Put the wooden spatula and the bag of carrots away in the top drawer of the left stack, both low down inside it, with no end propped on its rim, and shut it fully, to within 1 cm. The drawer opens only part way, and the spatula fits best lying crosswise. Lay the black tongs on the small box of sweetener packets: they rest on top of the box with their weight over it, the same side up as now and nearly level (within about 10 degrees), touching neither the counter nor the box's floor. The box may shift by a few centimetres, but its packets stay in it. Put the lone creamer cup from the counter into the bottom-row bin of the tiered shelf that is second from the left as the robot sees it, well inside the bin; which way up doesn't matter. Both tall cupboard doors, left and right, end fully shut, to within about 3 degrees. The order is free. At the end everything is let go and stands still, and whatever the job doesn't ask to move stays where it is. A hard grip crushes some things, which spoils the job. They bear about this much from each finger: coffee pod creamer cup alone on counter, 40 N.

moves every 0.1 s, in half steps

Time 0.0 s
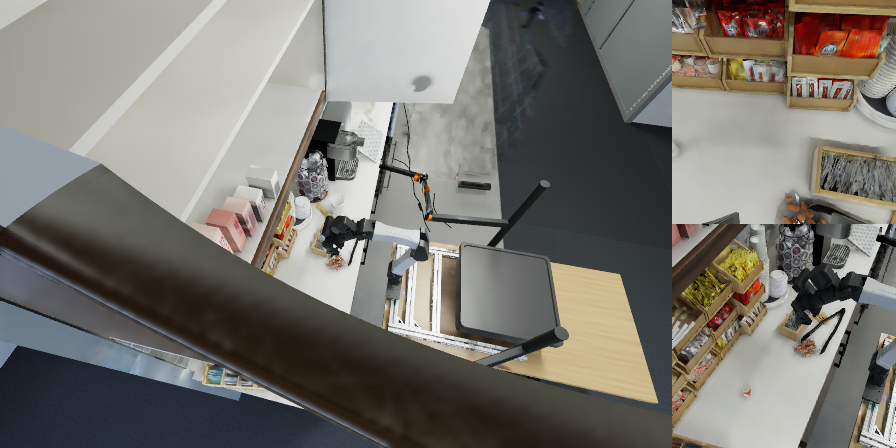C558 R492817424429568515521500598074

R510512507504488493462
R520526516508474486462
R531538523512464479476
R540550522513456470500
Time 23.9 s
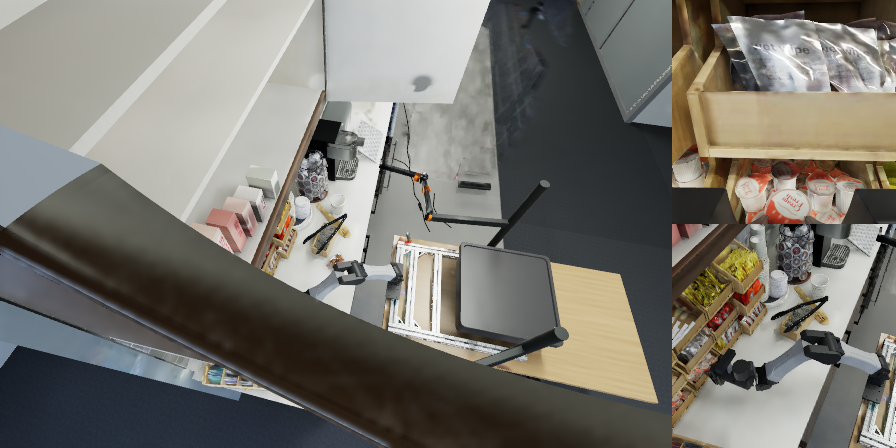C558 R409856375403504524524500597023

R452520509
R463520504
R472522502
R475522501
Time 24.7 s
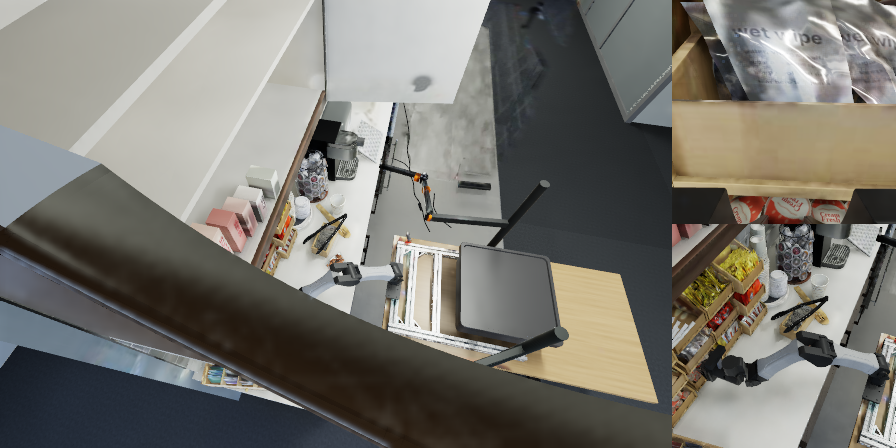C558 R400858377403506523523499597023

R483520501
R482522503
R486520504
R491516502
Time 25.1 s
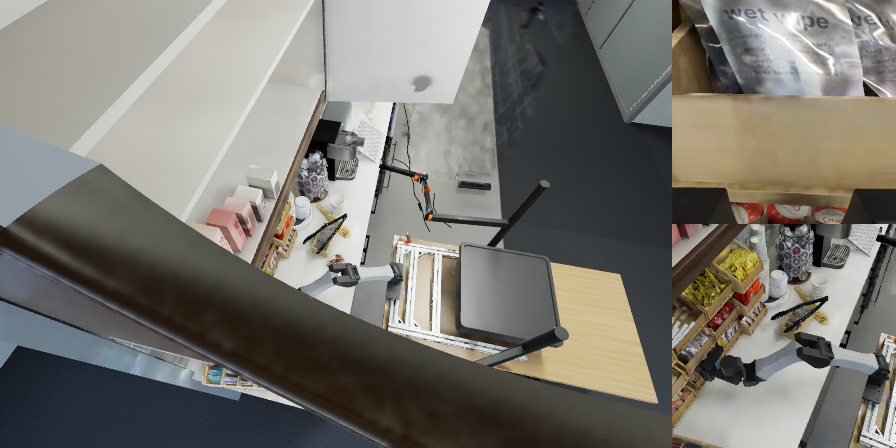C558 R398860378403506523523499597023

R496512501
R496508499
R497508497
R497508497
R496508499
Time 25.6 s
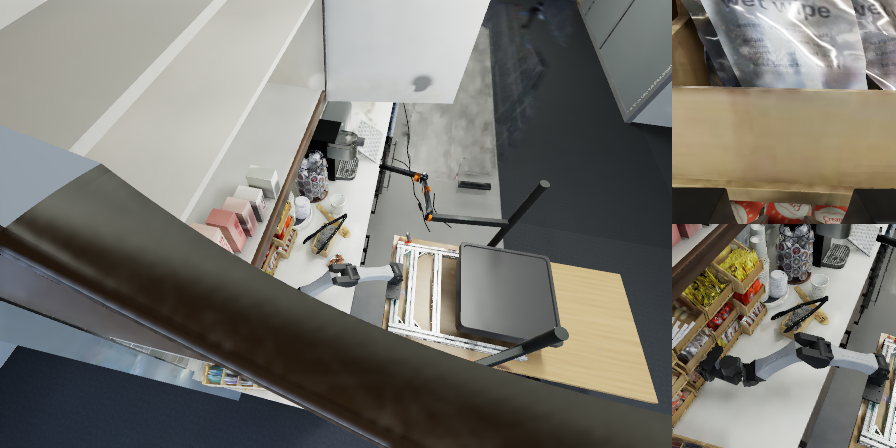C558 R398861378403506523523499597023

R498506499
hold
R498494499
R498492499
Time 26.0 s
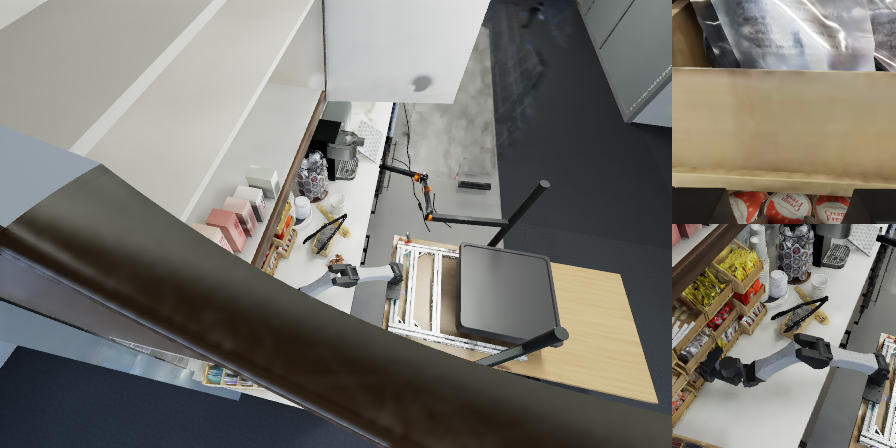C558 R398862378403507523523499597023

R498492499
R500494500
R500494500
R500494500
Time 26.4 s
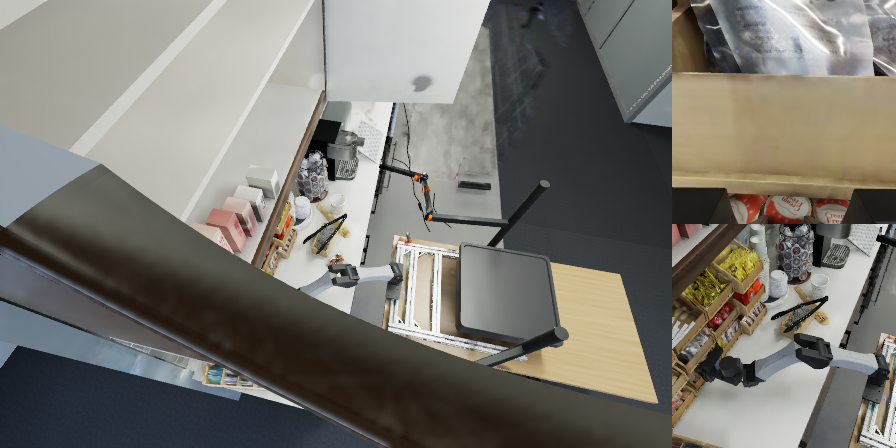C558 R398862378403506523523499597023

hold
hold
hold
hold
hold
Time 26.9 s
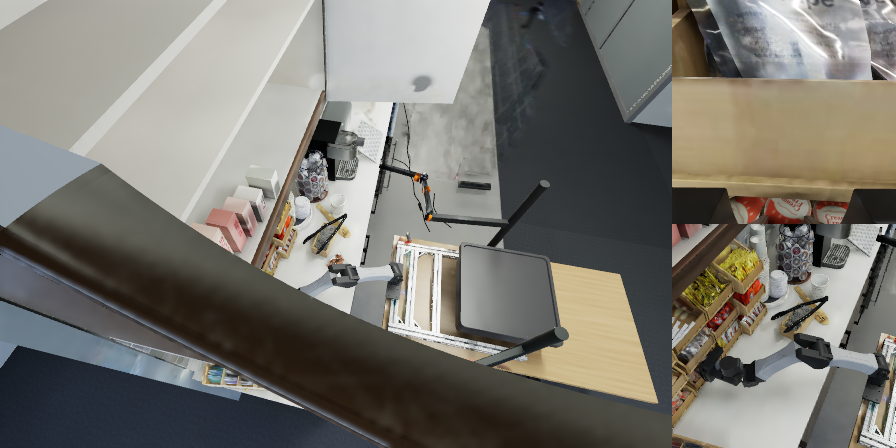C558 R397861378403506523523499597023

R500500500500502500515
R500500500500502500515
R500500500500500500510
hold
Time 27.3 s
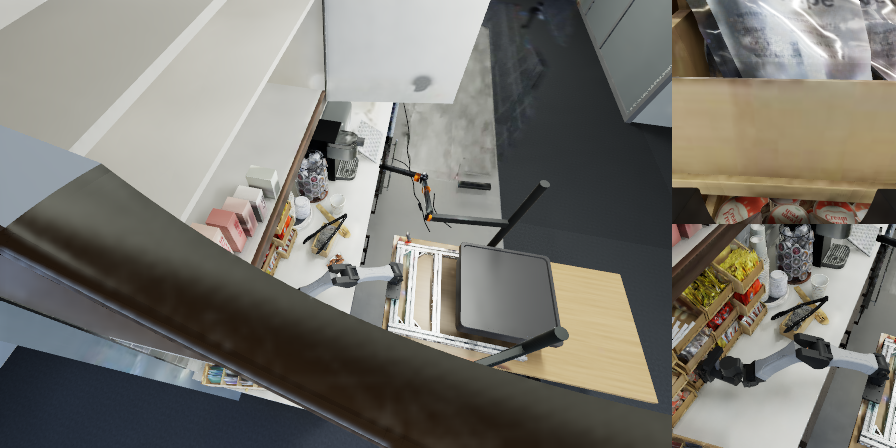C558 R397861378403506523523499597038

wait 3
R507496498
R512492495
R524486490
R535480487
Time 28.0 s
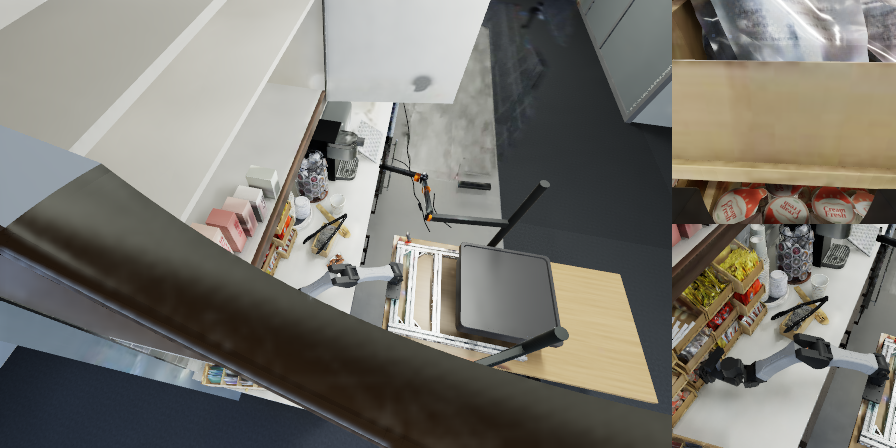C558 R399863378403506523523499597038

R549460483
R559452475
R573442469
R580430469500502506500
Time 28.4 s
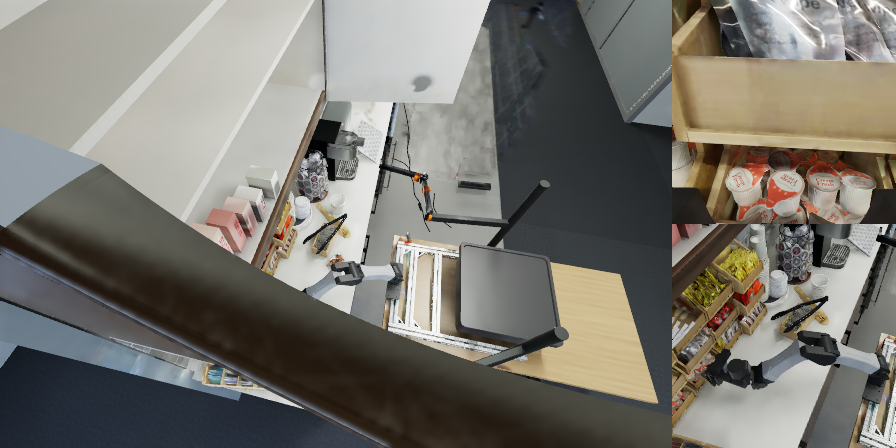C558 R408862375403509522522497598038

R558434479498502508500
R557430483497502510500
R566432488497504510500
R571444491498504506500
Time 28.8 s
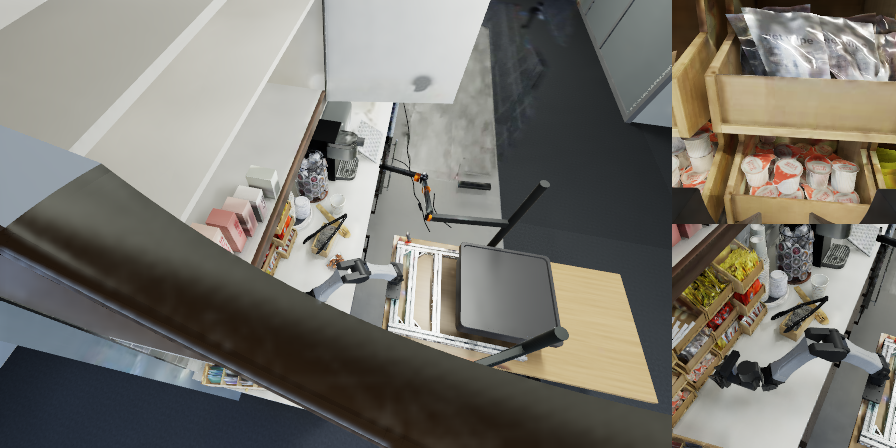C558 R418857373403509522522497598038

R576450474505498504500
R577458462515492500500
R586468460522490496500
R589474459525488493500
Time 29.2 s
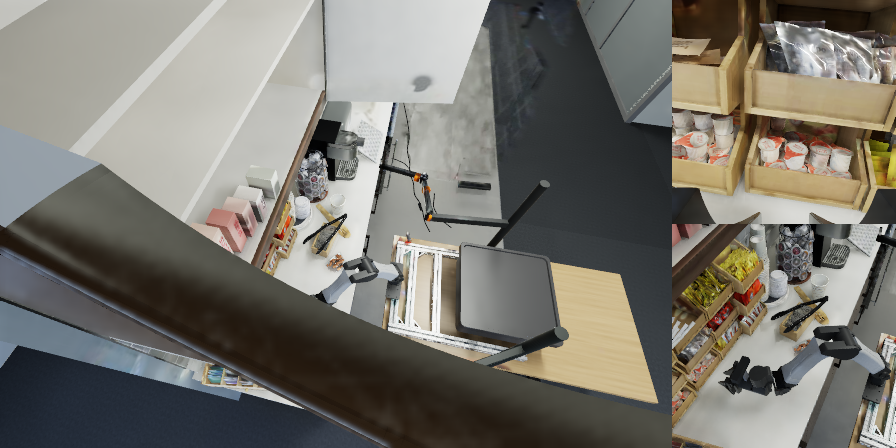C558 R430855367402511517516489598038

R588476461527488491500
R587476464527488491500
R588478467527488491500
R590482467530488490500
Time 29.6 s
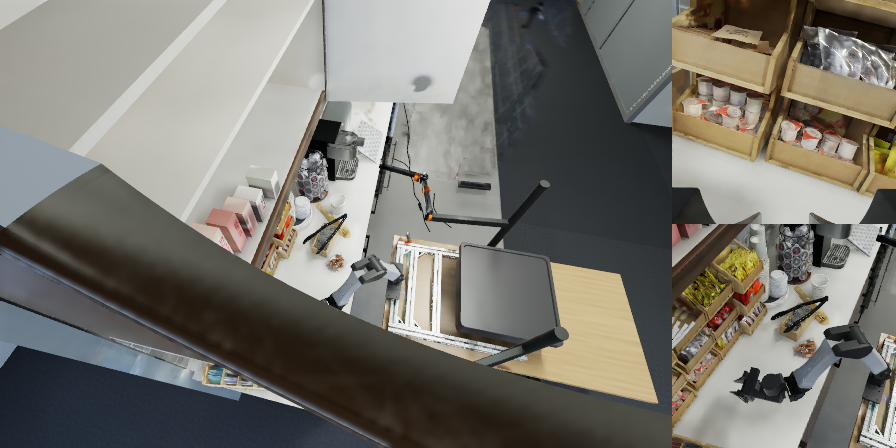C558 R442854360401514510507476597038

R592488468530488488500
R592494468533488487500
R596500471534488483500
R594502475534488483500
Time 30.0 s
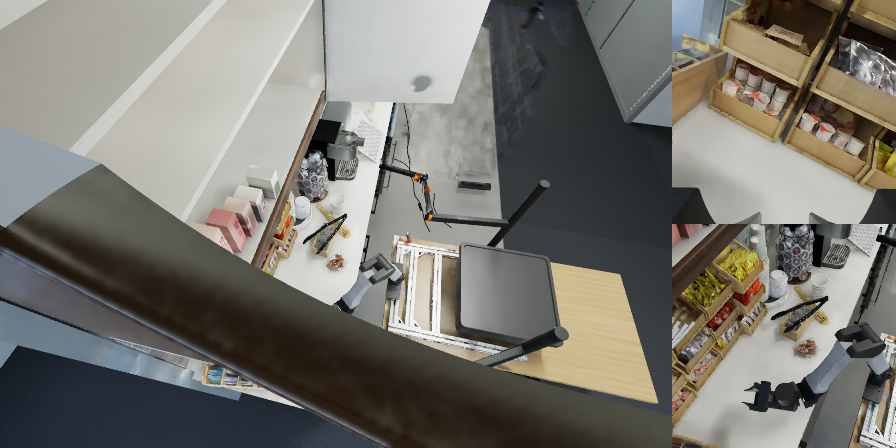C558 R455854352402518503496462593038

R596504477535490481500
R597506480534490483500
R597508480537490481500
R599512482537490481500
